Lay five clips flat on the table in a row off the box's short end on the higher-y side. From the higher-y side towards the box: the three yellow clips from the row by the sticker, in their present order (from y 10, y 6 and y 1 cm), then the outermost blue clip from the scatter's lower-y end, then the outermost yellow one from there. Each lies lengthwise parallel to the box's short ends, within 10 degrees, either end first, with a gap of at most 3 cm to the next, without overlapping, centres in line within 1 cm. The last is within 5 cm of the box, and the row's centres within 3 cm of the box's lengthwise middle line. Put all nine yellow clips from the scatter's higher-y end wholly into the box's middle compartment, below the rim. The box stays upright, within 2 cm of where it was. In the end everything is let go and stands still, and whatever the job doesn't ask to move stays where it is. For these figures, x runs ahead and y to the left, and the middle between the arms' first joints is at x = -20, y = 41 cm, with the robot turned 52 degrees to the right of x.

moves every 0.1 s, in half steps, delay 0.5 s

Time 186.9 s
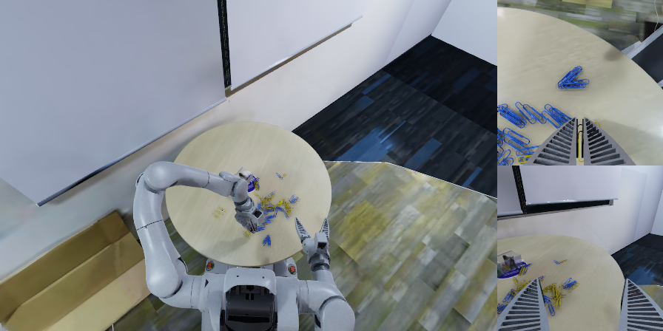C556 R572791374504534594600501496119e544752211 L510823370521596482435500424006e437680360

L500490535503500503500
L499486563508500508500
L498484573513500511500
L496488559511500509500
L496488559513500511500
L495486570516500514500
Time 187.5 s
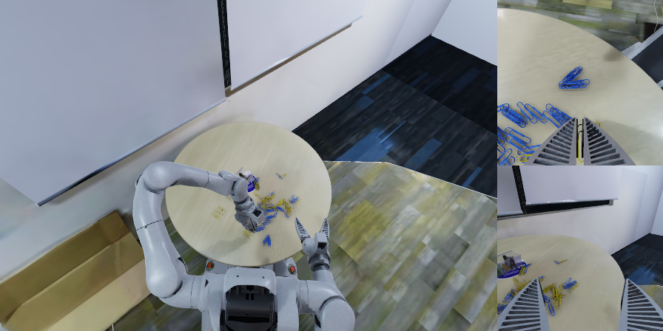C556 R572791374504534594600501496119e544752211 L510822373521596482436500423006e438680360

L495482578517500516500
L496490551512500511500e523502502
L498490552512500511500e523504502
L493490564515500515500
